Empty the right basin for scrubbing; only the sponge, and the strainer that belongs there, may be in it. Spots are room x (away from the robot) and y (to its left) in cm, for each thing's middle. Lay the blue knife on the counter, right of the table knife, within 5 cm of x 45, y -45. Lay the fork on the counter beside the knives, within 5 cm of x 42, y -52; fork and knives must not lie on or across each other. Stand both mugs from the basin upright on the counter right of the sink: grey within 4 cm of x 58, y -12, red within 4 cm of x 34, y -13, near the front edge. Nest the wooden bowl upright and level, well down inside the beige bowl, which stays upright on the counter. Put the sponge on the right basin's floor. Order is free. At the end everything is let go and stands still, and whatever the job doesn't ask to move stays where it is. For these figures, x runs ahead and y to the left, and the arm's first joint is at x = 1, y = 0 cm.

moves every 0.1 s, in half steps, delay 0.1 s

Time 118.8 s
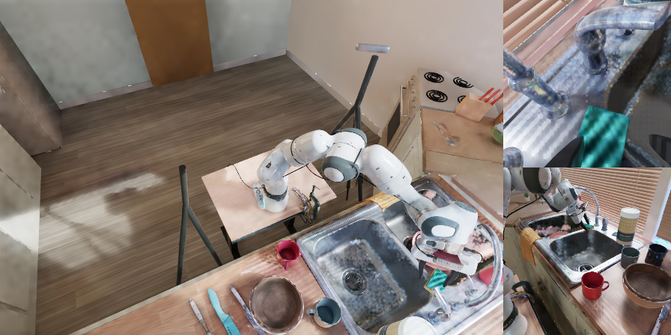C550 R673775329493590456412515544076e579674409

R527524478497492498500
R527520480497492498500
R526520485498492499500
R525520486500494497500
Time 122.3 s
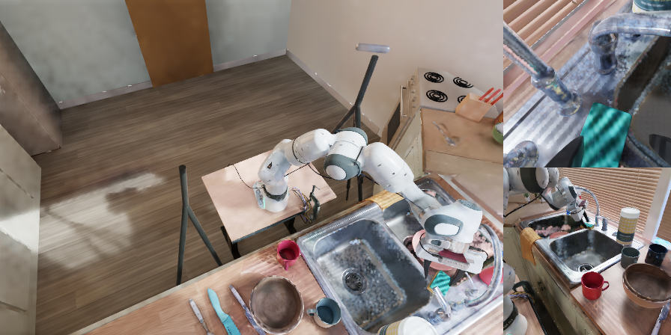C550 R677772328495589455411516542076e581675411

hold
hold
hold
hold
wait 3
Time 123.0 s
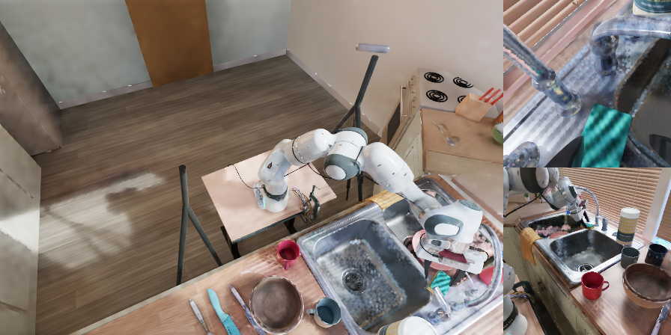C550 R677772328496589455411517542076e581675411

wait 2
R505504494500506497500
R508504489501512496500
R510504483499516494500
R516506479500518493500
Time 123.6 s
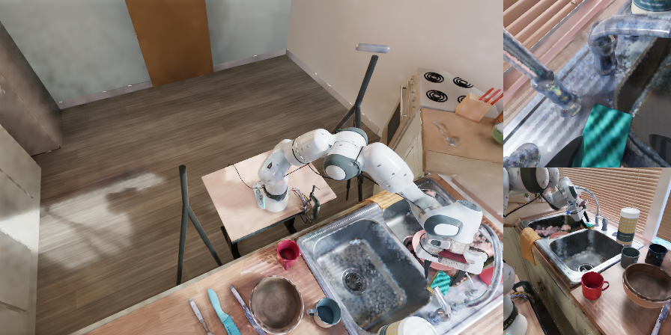C550 R677772328496589456412518544076e581675411

R518506476500520493500
R522508474500522493500e535536504
R521508476498518496500e535534506
R518506479496512499500
